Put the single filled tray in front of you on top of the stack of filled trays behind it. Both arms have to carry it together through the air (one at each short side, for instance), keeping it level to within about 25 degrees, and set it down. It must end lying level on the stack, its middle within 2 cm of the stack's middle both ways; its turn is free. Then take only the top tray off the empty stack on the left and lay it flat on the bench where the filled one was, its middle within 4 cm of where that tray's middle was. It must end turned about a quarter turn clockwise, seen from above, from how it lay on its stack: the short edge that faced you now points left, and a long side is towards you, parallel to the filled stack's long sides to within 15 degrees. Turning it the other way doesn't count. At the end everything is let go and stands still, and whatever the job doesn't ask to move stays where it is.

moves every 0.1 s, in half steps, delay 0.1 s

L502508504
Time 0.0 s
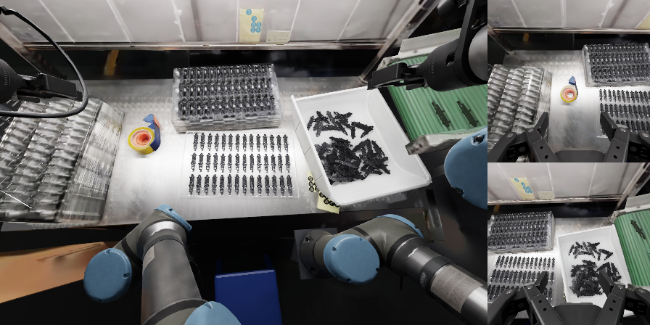C569 R583586332496587549600502504088 L402590323499589545600498505087

L510532518495500497500
L526570538489502491500
L546608555483504486500
L570640561477504488500
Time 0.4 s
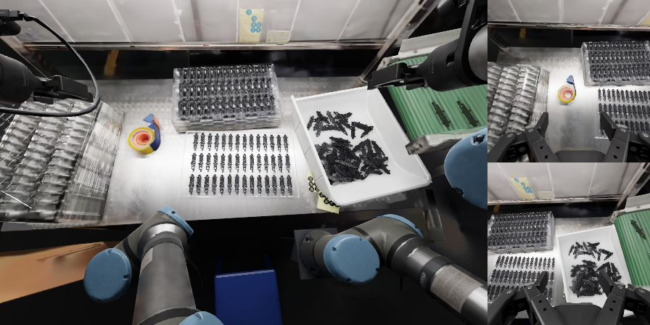C569 R583586332496587549600502504088 L404598328502591542600495504087

L596666558473504490500
L624690548469504492500
L644702528469504497500
L655704502468504501500
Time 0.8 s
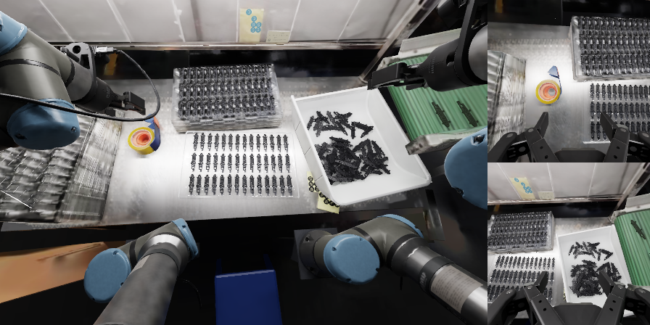C569 R583586332496587549600502504088 L423629338509596525599490503087

L658698472471506505500
L649684448473506509500
L631662432478506512500
L604634429483504513500
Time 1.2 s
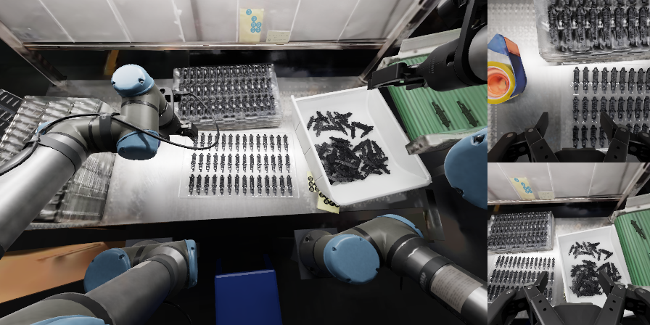C569 R583586332496587549600502504088 L450664332506600507600494501087

L576600437488502511500
L544562457493502507500
L520526480
L503506495
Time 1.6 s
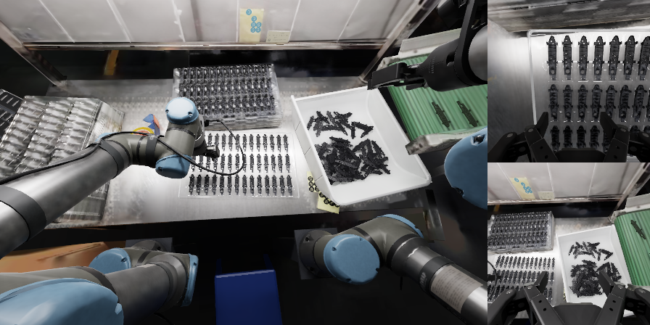C569 R583586332496587549600502504088 L463681323500600500600500500087

hold
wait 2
R483526513496500502500
R437596543485498505500
R375696565470498507500
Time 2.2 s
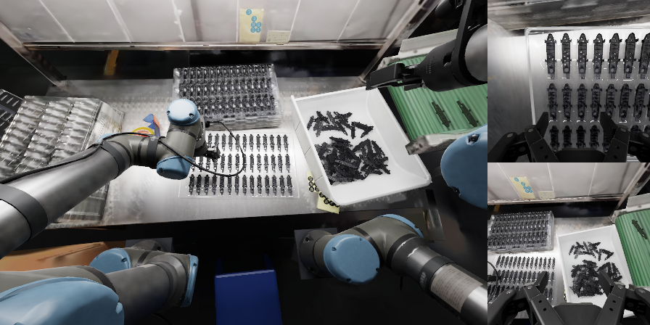C569 R581589333495588548600503504088 L464681322500600500600500500087

R330786555455498504500
R381704524468500501500
R386724485466502497500
R391752445463504495500
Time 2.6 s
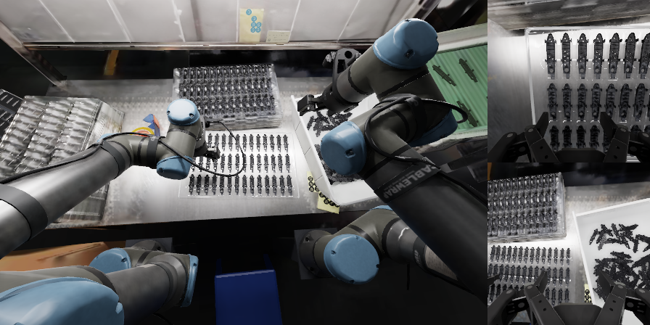C569 R557629341493596527600507504088 L463681322500600500600500500087

R408722446465502495500
R443684426472502492500
R464656418477502492500
R469658411476502489500
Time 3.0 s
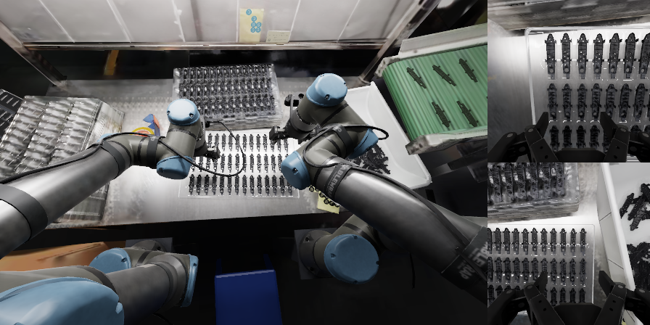C569 R542668330497600508600503501088 L463681322500600500600500500087

R491566459489502495500
R498516489
hold
hold
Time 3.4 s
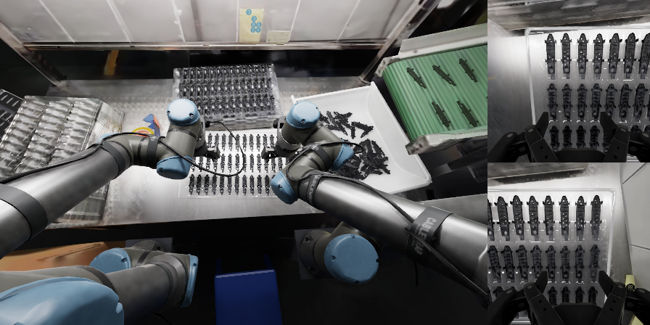C569 R540682322500600500600500500088 L463681322500600500600500500087

hold
R499506502500500500460 L502506501500500500460
R501510503500500500460 L503512502500500500460
R502514501500500500460 L503514502500500500460
R503512499500500500460 L503512499500500500460
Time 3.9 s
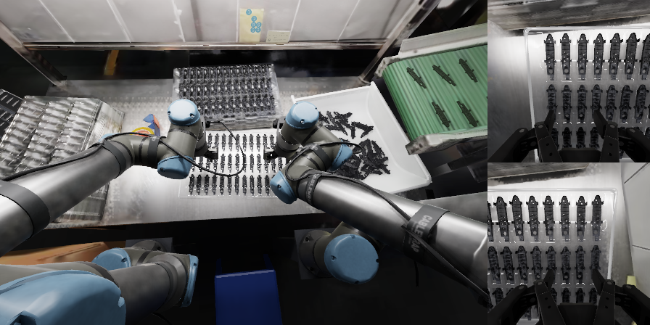C569 R540683322500600500600500500063 L464683323500600500600500500062

R503512499500500500468 L503512499500500500468
R502510501500500500479 L503512499500500500476
R502510501500500500494 L503510499500500500488
R502510501 L501508498
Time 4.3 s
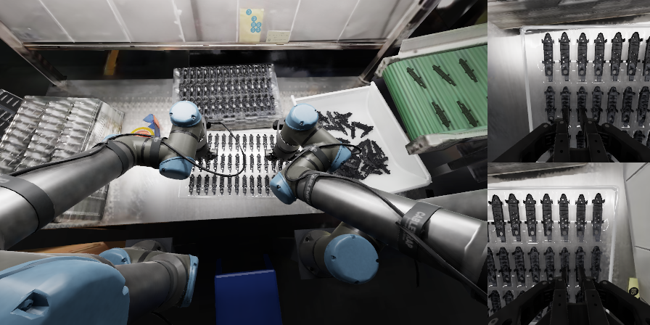C569 R540685322500600500600500500023 L464684323500600500600500500023

R503510499 L501508498
R503508499 L501508498
R501506498 L501508498
R500506500 L501506498
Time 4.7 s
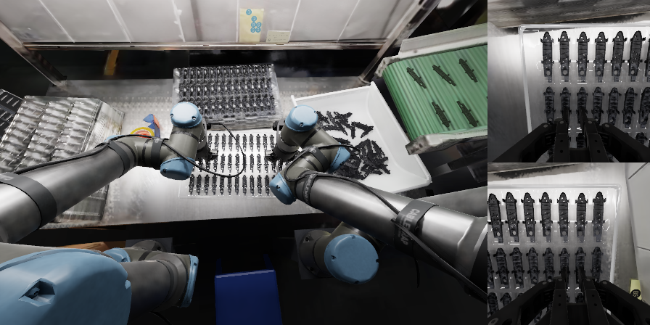C569 R540686322500600500600500500023 L464686323500600500600500500023

R500506500 L501506498
R500506500 L501506498
R501506498 L501508498
R501506498 L501508498
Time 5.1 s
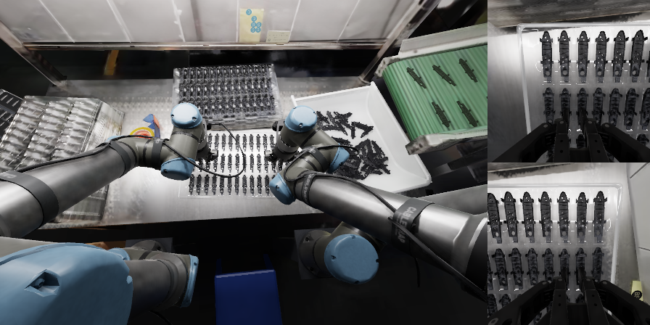C569 R540687322500600500600500500023 L464687323500600500600500500023

R500506500 L501506498
R500506500 L501506498
R500508500 L502506497
R501506498 L502508497
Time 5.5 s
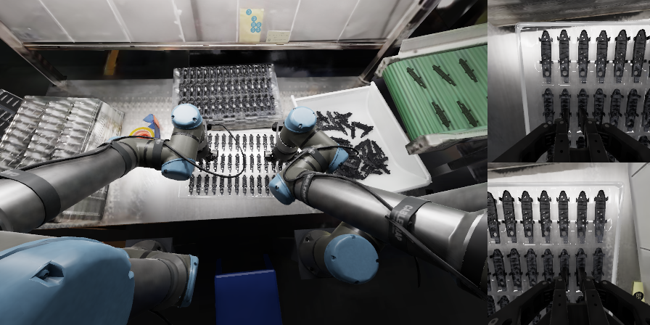C569 R540688322500600500600500500023 L464688323500600500600500500023

R501506498 L499506497
L499504497
hold
R500500500500500500477 L501500498500500500477
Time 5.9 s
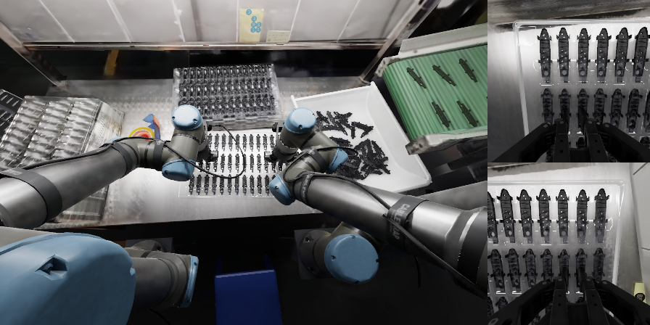C569 R540689322500600500600500500023 L464688323500600500600500500023

R500502500500500500477 L500500500500500500477
R500502500500500500480 L500500500500500500478
R500500500500500500494 L500500500500500500493
R503498499500500500493 L500500500500500500492
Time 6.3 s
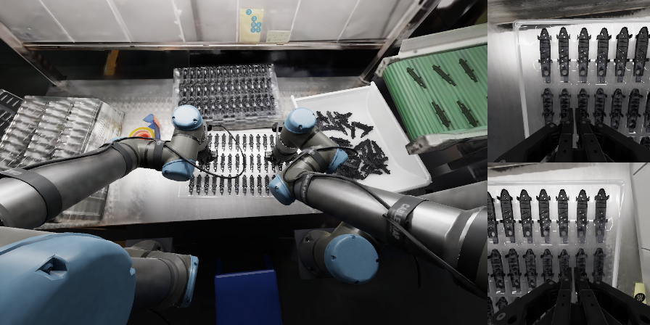C569 R540689322500600500600500500007 L464688323500600500600500500007

R500500500500500500493 L500500500500500500492
L500500500
hold
hold
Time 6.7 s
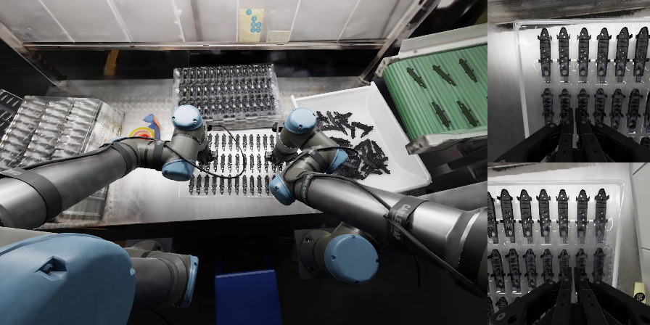C569 R540688322500600500600500500007 L464688323500600500600500500008

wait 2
R500488500 L500488500
R500476500 L500476500
R499468502 L499468502
R497468501 L496468502
R494468501 L494468501
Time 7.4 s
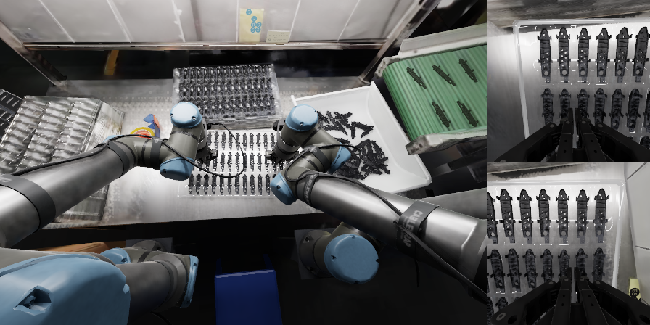C569 R540685322500600500600500500007 L464684322500600500600500500007

R494468501 L494468501
R494468501 L494468501
R494468501 L493466503
R493468500 L492468502
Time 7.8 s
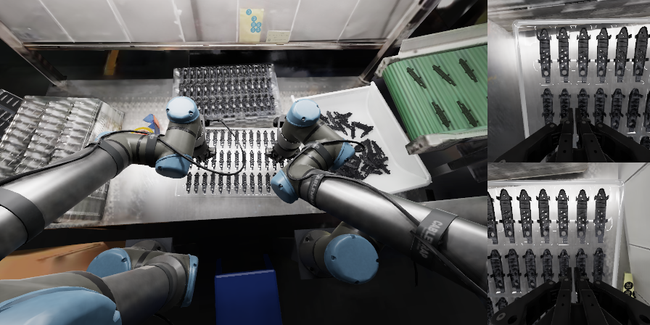C569 R539679322500600500600500500007 L463679322500600500600500500007

R493468500 L492468502
R493466500 L492468502
R494468501 L493468503
R494468501 L493468503
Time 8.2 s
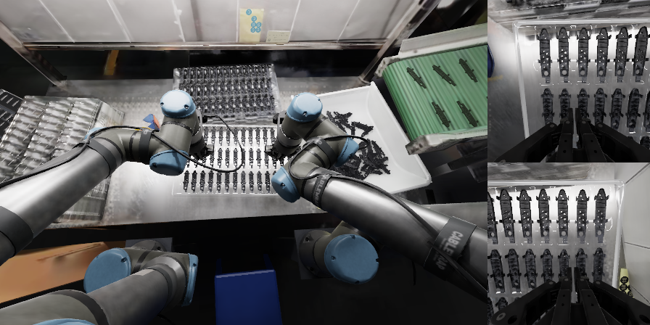C569 R538673322500600500600500500007 L462673322500600500600500500007

R494468501 L493468503
R492468502 L491468504
R492472509 L491472511
R491474518 L491474518
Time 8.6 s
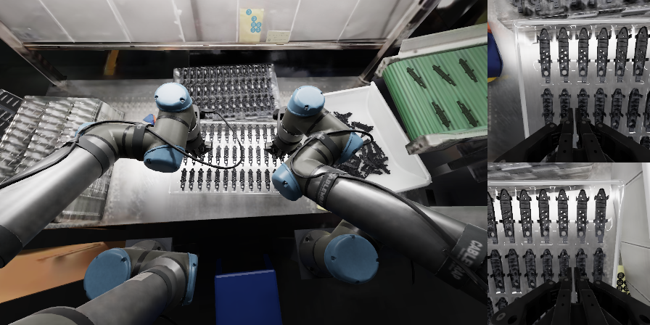C569 R537668322500600500600500500007 L461668322500600500600500500007

R492476521 L492478521
R494486525 L493486522
R494492527 L494494527
R496498533 L495498530
